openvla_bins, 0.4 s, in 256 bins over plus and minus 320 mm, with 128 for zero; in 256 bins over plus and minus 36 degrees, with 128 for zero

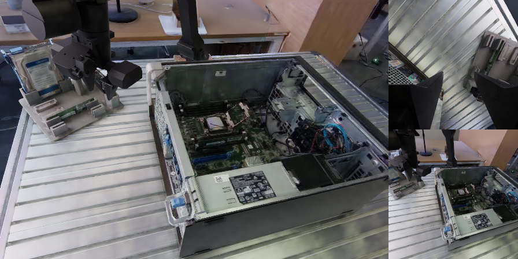R -212 -88 537, -18 72 68, -89 -42 21, 49. Camera 504, 11 -68 -72

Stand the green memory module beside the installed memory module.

88 130 159 133 174 159 150
